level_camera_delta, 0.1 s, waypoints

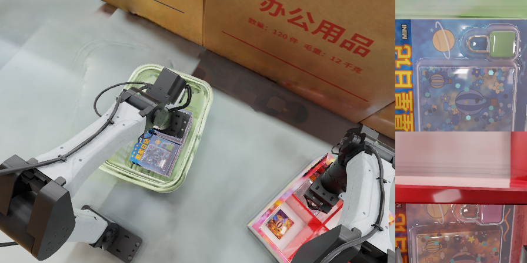R 336 709 66, 4 96 -27, -73 -15 -67, 75. L -84 680 272, 7 96 27, 95 2 -32, 82. Camera 783, 0 94 34, 100 0 0

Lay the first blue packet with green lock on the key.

R490440500505494502508 L480450490506501496501
